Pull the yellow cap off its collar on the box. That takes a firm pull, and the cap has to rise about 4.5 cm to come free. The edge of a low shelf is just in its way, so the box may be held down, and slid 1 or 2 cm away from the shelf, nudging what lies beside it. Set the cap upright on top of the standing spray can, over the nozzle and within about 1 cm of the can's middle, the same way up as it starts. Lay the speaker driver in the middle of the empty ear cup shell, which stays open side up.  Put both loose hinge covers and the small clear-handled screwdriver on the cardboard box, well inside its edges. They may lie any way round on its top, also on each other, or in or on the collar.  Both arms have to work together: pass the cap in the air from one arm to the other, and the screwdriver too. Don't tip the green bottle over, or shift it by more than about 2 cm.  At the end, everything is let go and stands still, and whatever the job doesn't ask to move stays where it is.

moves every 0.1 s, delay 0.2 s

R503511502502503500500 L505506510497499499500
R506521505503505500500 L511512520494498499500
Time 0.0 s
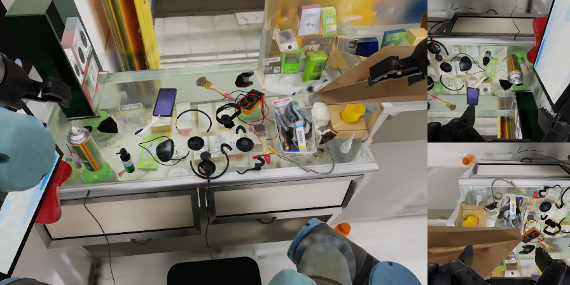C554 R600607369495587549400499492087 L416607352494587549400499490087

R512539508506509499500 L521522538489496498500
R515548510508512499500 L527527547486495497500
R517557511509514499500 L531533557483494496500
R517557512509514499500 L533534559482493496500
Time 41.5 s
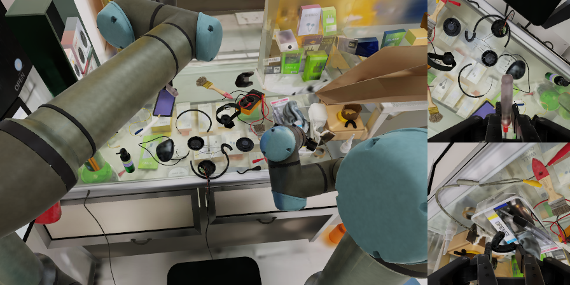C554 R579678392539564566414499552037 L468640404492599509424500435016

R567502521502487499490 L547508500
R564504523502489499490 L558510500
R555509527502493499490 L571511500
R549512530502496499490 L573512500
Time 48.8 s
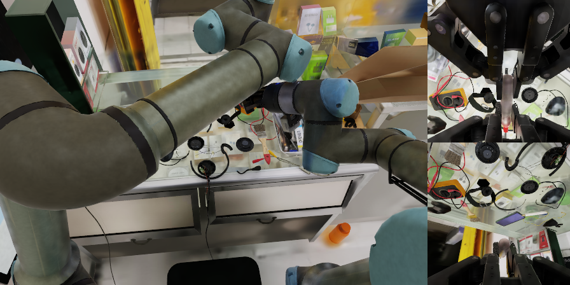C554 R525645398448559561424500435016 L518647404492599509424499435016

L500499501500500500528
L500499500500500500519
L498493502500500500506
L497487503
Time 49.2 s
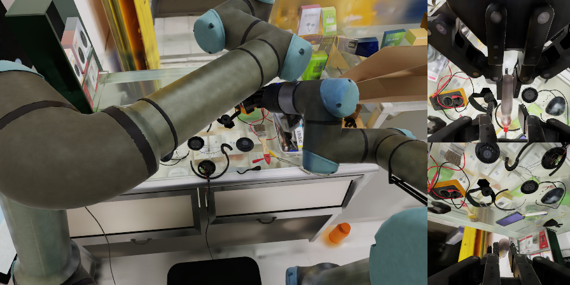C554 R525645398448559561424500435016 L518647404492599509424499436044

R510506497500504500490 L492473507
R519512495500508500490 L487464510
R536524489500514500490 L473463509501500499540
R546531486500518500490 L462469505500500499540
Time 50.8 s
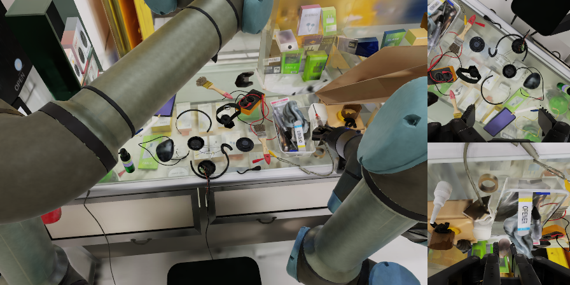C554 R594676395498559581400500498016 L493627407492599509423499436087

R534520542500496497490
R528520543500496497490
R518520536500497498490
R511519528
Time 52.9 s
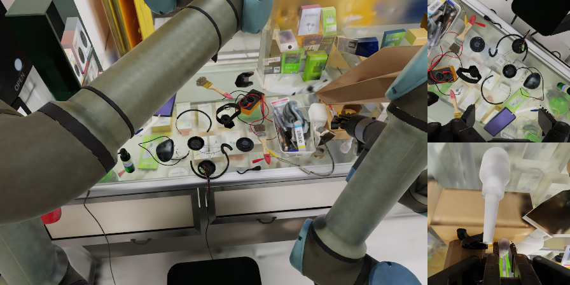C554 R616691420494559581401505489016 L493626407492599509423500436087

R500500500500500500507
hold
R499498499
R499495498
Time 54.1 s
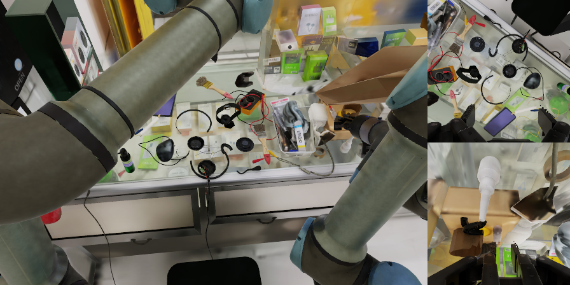C554 R614682410494559581401505489023 L493626407492599509423500436087

R495476460500524504540
R496482471501520503533
R499493486500510502519
R499497494500504501506
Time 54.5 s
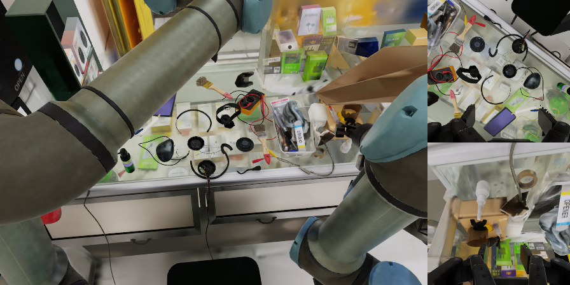C554 R611671392511559580401501514063 L493626407492599509423500436087

hold
hold
hold
hold
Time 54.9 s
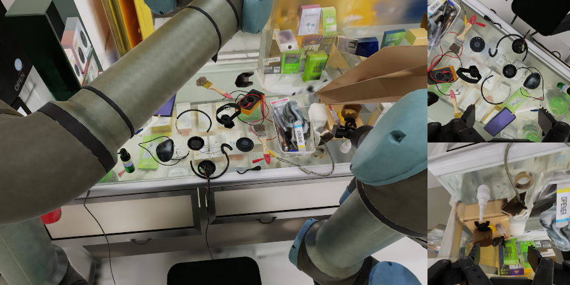C554 R610671390514559580401500517070 L493626407492599509423500436087

hold
hold
hold
hold
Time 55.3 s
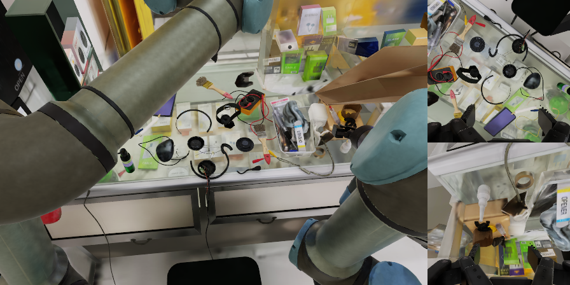C554 R610671390514559580401500517070 L493626407492599509423500436087

hold
hold
hold
hold
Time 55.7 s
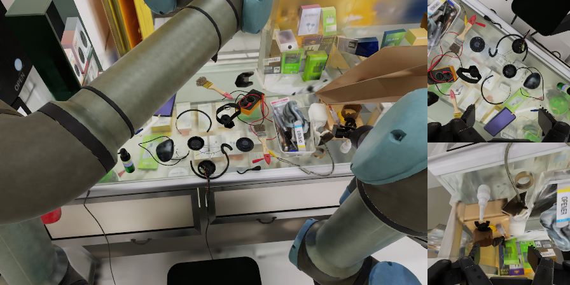C554 R610671390514559580401500517070 L493626407492599509423500436087

hold
hold
hold
hold
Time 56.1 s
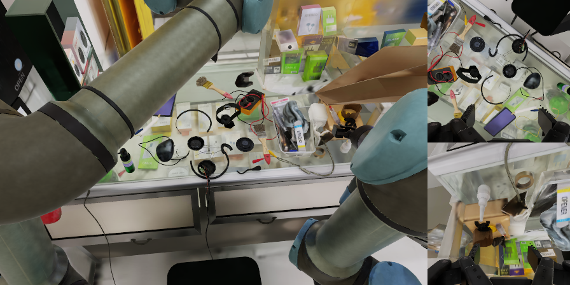C554 R610671390514559580401500517070 L493626407492599509423500436087

done
